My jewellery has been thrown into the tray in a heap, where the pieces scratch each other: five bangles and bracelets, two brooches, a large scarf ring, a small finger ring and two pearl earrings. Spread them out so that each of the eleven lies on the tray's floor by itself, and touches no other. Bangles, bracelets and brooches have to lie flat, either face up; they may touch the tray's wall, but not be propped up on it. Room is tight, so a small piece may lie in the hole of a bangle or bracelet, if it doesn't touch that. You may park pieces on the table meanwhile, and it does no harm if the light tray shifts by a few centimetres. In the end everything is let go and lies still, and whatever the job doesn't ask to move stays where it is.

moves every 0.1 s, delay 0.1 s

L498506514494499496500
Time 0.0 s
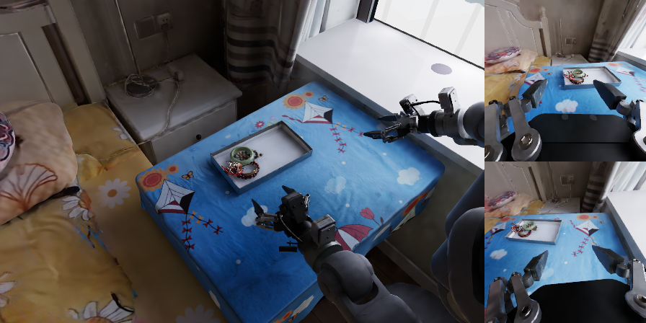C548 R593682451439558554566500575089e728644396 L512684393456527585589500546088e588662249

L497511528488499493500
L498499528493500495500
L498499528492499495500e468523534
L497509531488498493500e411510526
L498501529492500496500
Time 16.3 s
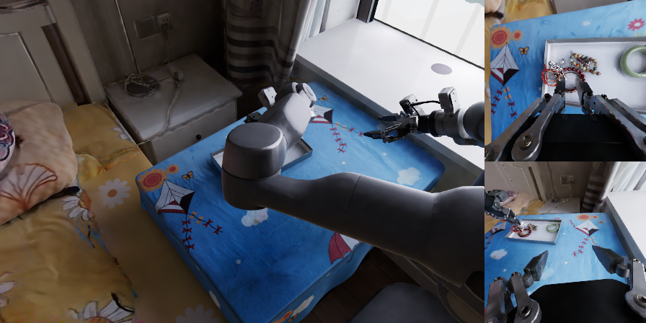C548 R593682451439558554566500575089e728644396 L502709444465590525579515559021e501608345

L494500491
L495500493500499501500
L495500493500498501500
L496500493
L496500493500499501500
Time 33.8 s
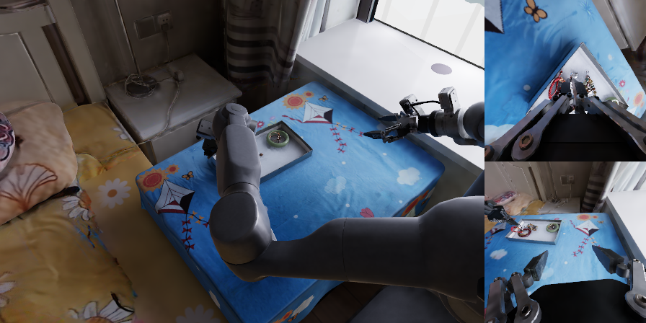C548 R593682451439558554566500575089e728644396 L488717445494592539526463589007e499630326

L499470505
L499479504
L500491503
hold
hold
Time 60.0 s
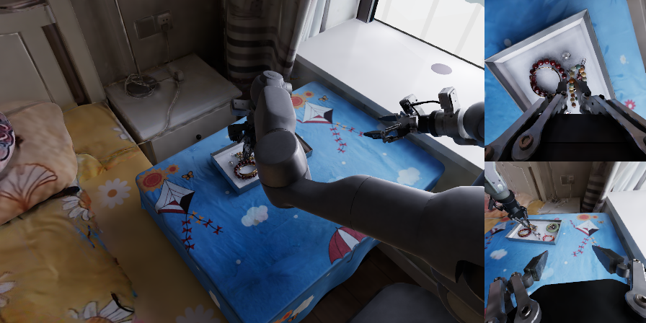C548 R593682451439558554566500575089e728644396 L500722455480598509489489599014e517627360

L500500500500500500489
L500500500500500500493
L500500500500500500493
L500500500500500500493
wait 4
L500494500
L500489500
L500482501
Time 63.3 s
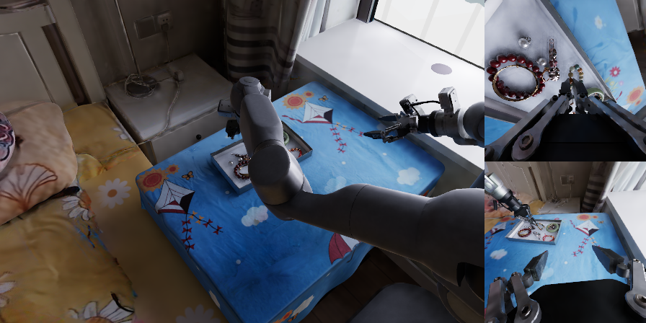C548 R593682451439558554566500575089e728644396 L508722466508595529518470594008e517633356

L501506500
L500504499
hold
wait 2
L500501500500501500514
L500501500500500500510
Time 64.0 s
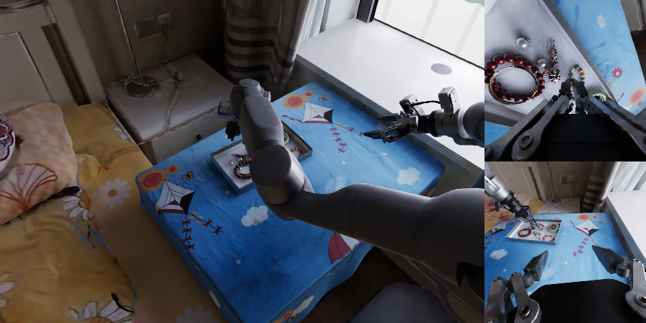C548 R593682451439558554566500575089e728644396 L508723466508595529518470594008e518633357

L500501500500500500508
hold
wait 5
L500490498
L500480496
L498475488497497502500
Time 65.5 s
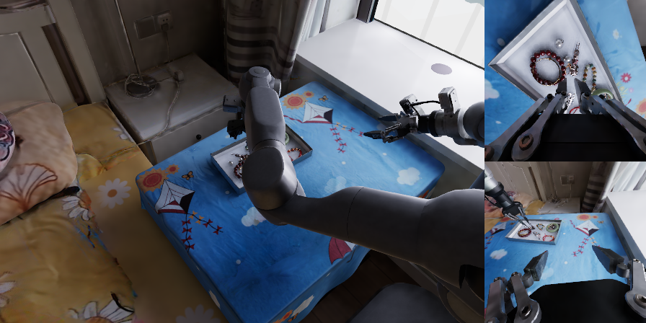C548 R593682451439558554566500575089e728644396 L507716454497599514506486599016e513631353

L499497485493494504500
L500497488494495504500
L499498484493493505500
L500498485493494504500e499488507
L500498491496497502500e497487505
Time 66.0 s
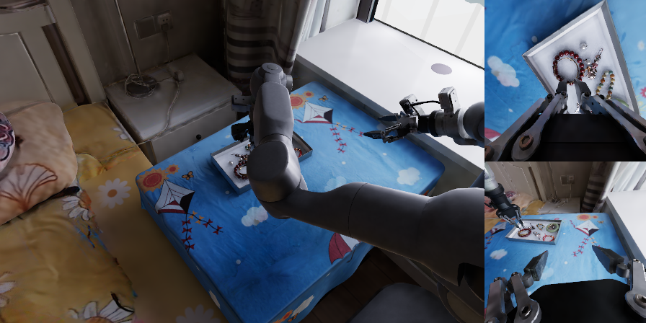C548 R593682451439558554566500575089e728644396 L507716444488599498494501600016e515629356

L496497492496497503500
L498498491496496502500
L499499492496496502500
L497498492496496503500
L497498492496497503500
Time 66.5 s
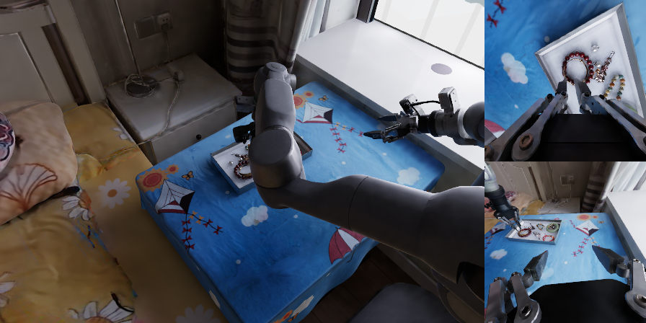C548 R593682451439558554566500575089e728644396 L506716440485598491487508599016e514624358

L497498492496497503500
L497497493497497502500
L497497496
L498498499
hold
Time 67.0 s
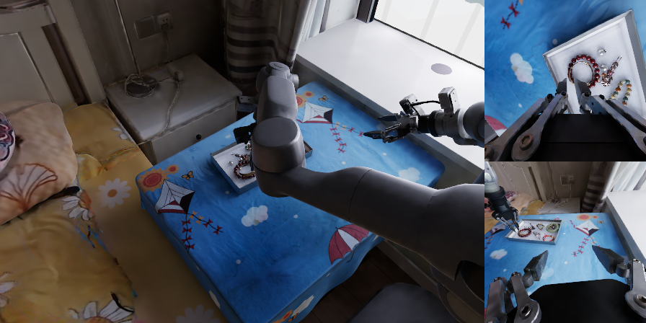C548 R593682451439558554566500575089e728644396 L506715437483597486483512598016e514620360

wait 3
L499502499500500500496
L497505499
L497505499
L497507498
L498508499e503512498
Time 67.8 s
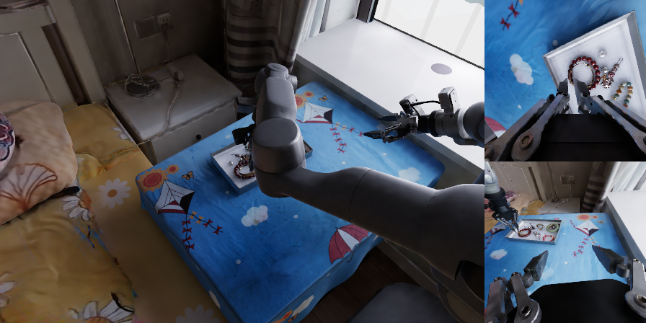C548 R593682451439558554566500575089e728644396 L505716437483597485483512598013e514620360

L498508499e504513498
L503508499
L501507499
L500506500
L500507500
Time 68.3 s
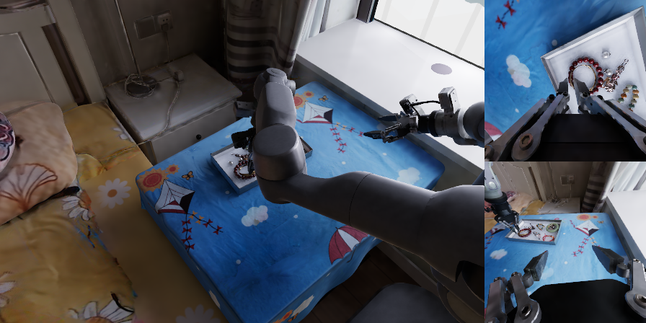C548 R593682451439558554566500575089e728644396 L504720436482597485483512598013e515624360

L500507500
L501507499
L501504500
L500502500e502506499
Le502505499
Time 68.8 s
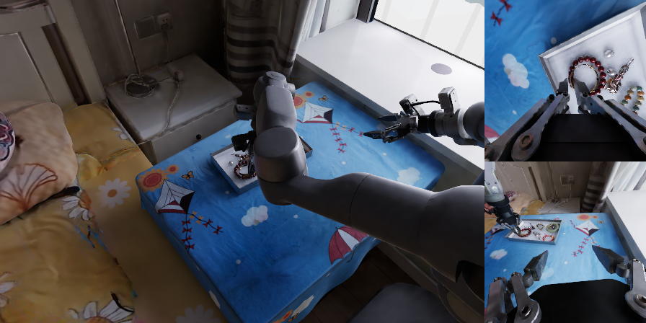C548 R593682451439558554566500575089e728644396 L504722436482597485483512598013e516625360

L502501500
hold
L501500500500499499486
L501500500500500500486
L501500500500500500492
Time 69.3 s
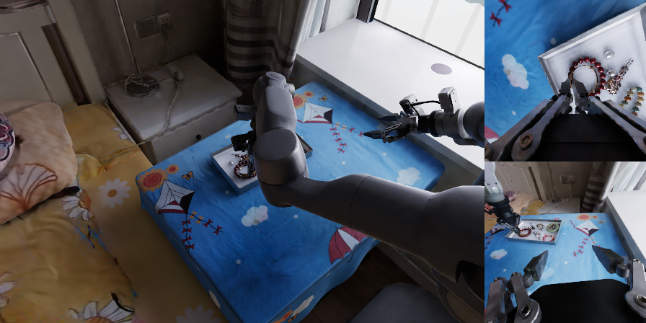C548 R593682451439558554566500575089e728644396 L504722436483597485483512598005e516626359

hold
hold
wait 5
L500495500
L500490500
L499484501
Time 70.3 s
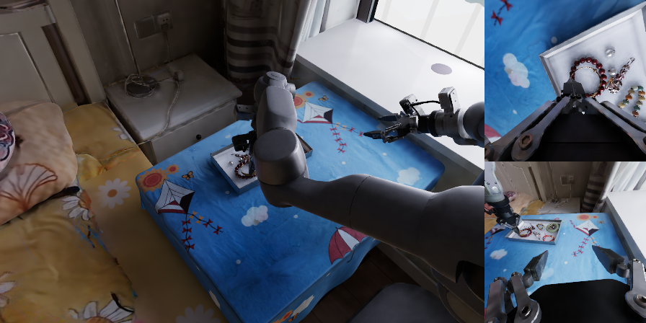C548 R593682451439558554566500575089e728644396 L505722436483597485483512598001e516626359

L497480501
L496486500
L496494500
hold
hold
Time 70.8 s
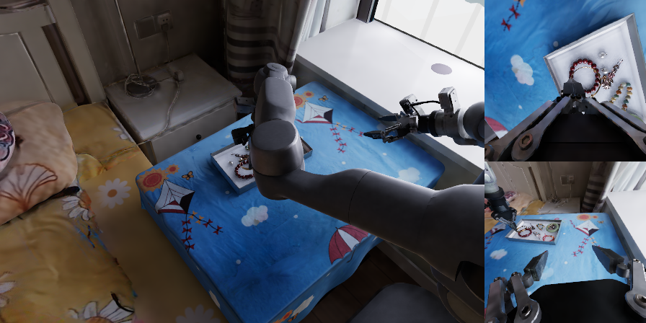C548 R593682451439558554566500575089e728644396 L504716437483597486483511598001e514620359

hold
L488500504502500505499
L476500510504500510499
L468500514506500513499
L467500515507500513499
L476500511505500510499e501505499
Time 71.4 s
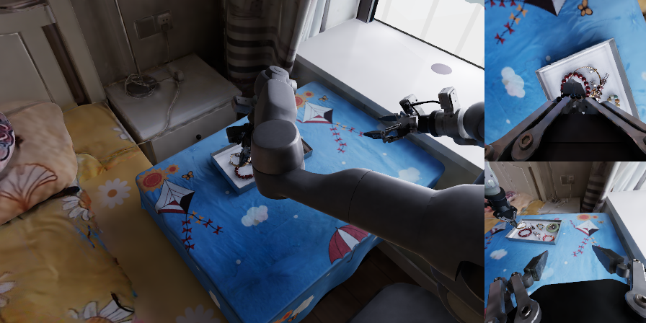C548 R593682451439558554566500575089e728644396 L495716441469595492482503598001e514620360

L483507507503500506499e505509501
L489515506502500503499
L489516505501500503499
L490512504501500503499
L493507502
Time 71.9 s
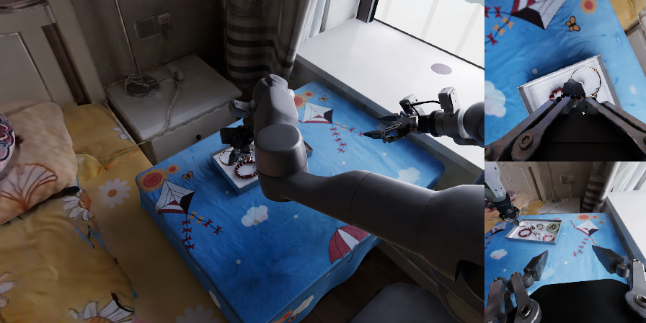C548 R593682451439558554566500575089e728644396 L487720445460592496482496598001e516623360

L497507500
L499508501
L500510500
L500509500
L500508500
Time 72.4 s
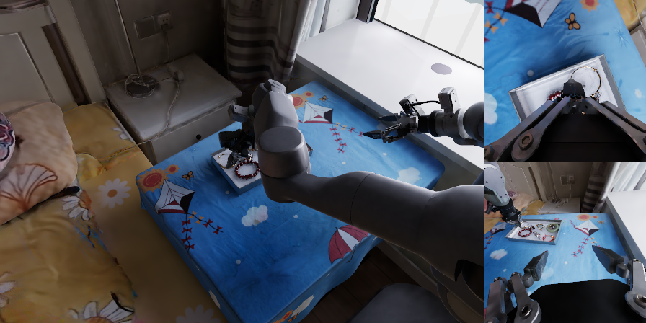C548 R593682451439558554566500575089e728644396 L485724445459591497482495598001e517625361

L500508500
L499506500
L499503500
L499502500
L500502500
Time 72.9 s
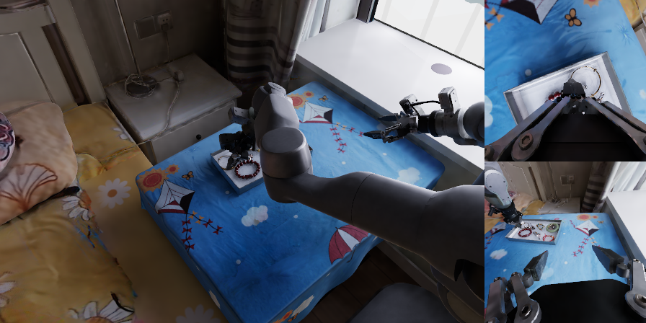C548 R593682451439558554566500575089e728644396 L485726445459591497482496598001e518626362

L500502500
L500502500
L500502500
L500502499
L500502499
L500502500500500500514
L500502500500500500509
L500502499500500500507
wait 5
L503488501
L507477501
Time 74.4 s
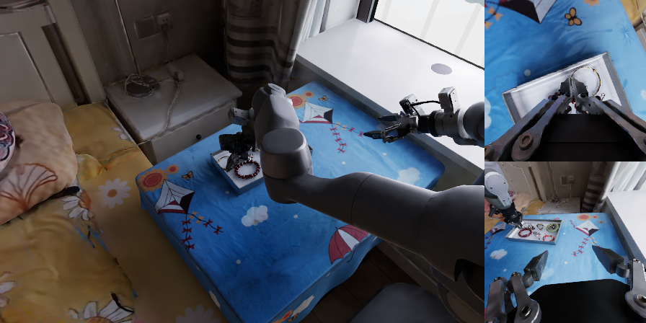C548 R593682451439558554566500575089e728644396 L486726445459591496482496598009e518626361

L510475506500506500500
L512480509500512499500
L511489506498517499500
L507493505498519499500
L506495505498520498500
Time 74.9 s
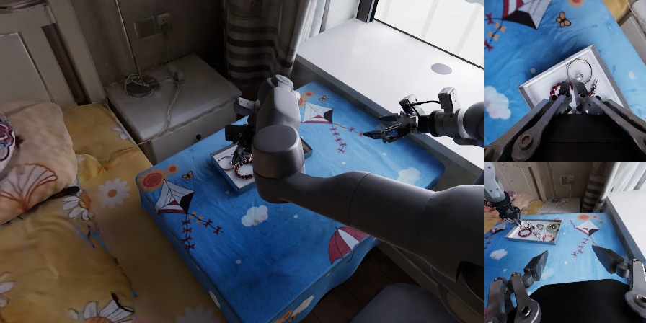C548 R593682451439558554566500575089e728644396 L491719446461592501499498600009e513622358

L506495504498520498500
L506496505499520498500
L506497505499520499500
L505497505498520499500
L506497505498520498500
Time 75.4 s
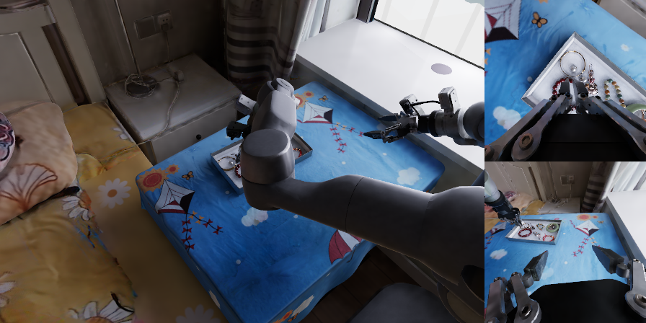C548 R593682451439558554566500575089e728644396 L494718447467594511535501594009e508619353

L505497505498520498500
L504497504498520499500
L506497505498520499500
L506498504498520499500
L505498504498519498500
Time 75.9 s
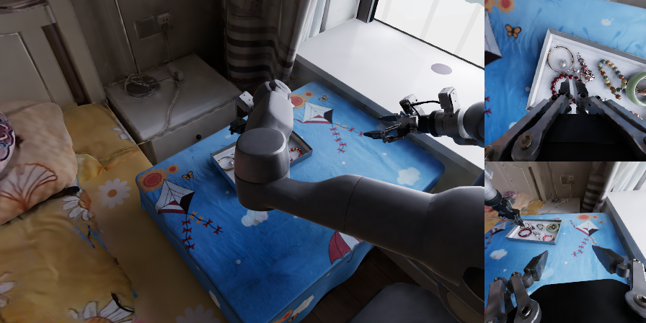C548 R593682451439558554566500575089e728644396 L498718449476595518566503575009e506616351

L504498504498519498500
L503497505498519499500
L502498503498519499500
L503498503498519499500
L501497503498519499500e510445525
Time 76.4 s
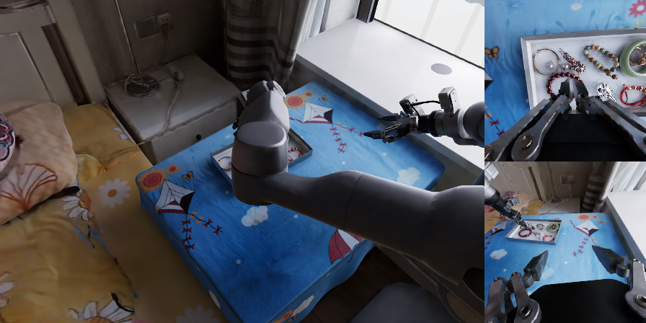C548 R593682451439558554566500575089e728644396 L503719450488597521588501547009e505610352

L498495503497520501500e517446529
L492496502497519502500
L495497502498519501500
L497498502498519500500
L496497502498511501500
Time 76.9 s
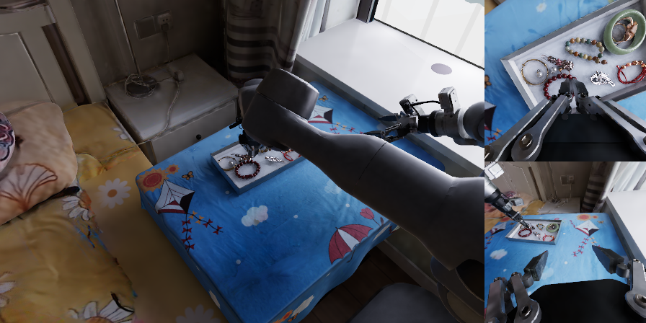C548 R593682451439558554566500575089e728644396 L506719451499598520599499512009e512592362

L495497503
L497497502
L499497502
L499497502
L499497502
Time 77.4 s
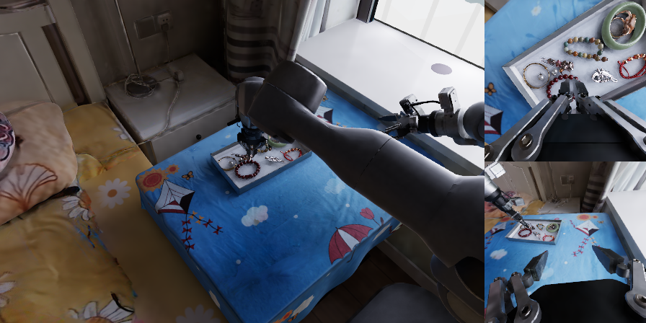C548 R593682451439558554566500575089e728644396 L505719452499598519600500506009e514590365

L499498501
hold
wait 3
L500503501501500500500
L500506503502499500500
L501508502502499500500
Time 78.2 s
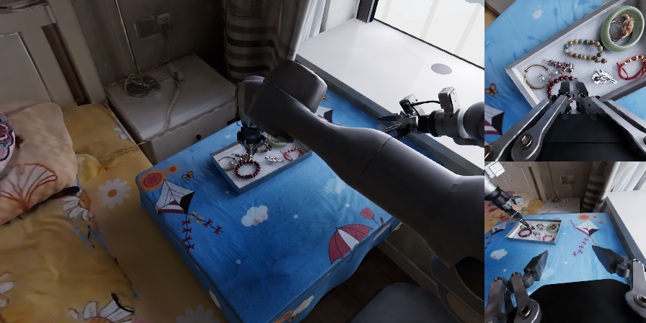C548 R593682451439558554566500575089e728644396 L505718453498598520600500506009e514590365

L501509501502499499500
L501508502503499499500
L502509502e502502502
L502506501e503499503
L501506500
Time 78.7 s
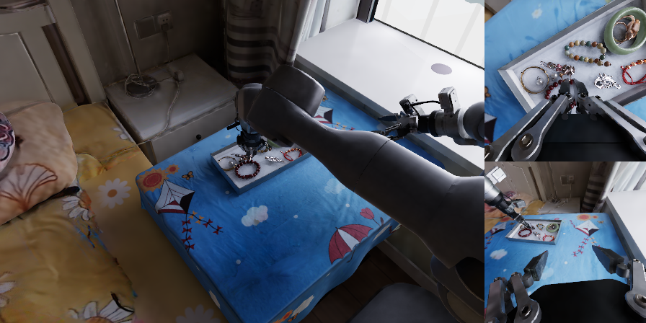C548 R593682451439558554566500575089e728644396 L505722454499597523600499508009e514592365

L499506501501500501500
L500509501
L501507499
L501507499
L500507500
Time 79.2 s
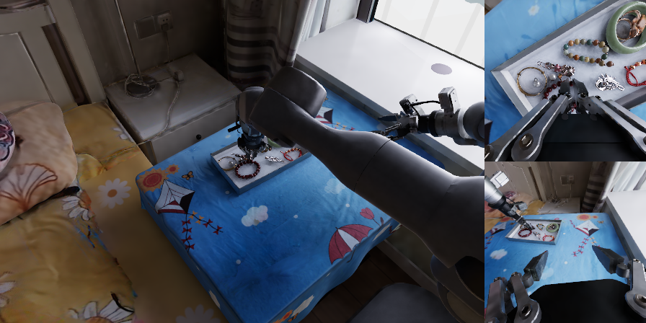C548 R593682451439558554566500575089e728644396 L505724454498597524600500508009e515594366

L500509500
L501507500
L500504499
L500502499
hold
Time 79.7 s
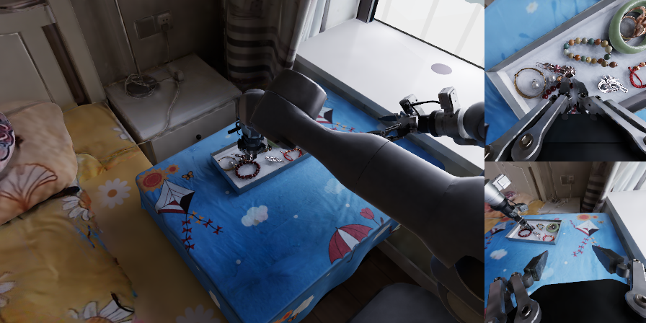C548 R593682451439558554566500575089e728644396 L505726454498597524600500508009e515596366

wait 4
L500501499500500500490
L500501499500500500490
L501500500500500499495
hold
hold
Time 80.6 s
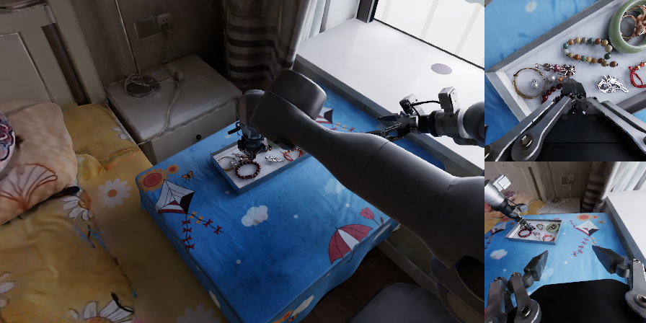C548 R593682451439558554566500575089e728644396 L505727454498597524600500508003e515596366

hold
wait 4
L501495496
L502491493
L503484490
L505478489
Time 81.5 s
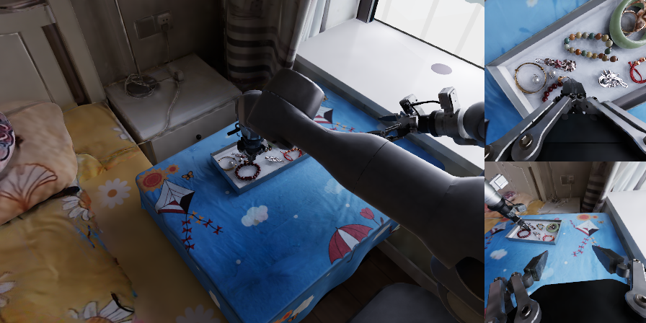C548 R593682451439558554566500575089e728644396 L505725451499597524600499508003e513594364

L504484494
L504493500
L503498502
L501498502
L501498502
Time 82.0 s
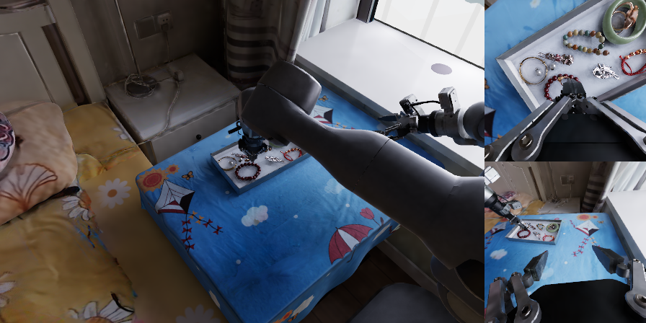C548 R593682451439558554566500575089e728644396 L506721449499597524600499508003e511588362

L501498502
L500498502
hold
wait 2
L500501491505500500498
L499503484509500499498
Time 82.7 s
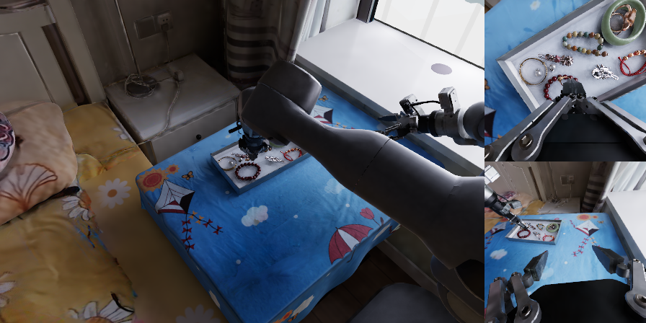C548 R593682451439558554566500575089e728644396 L506720450499597526600499508003e510588361

L501506476507500498498
L503506481504500498498
L503507489
L500509493
L499510495
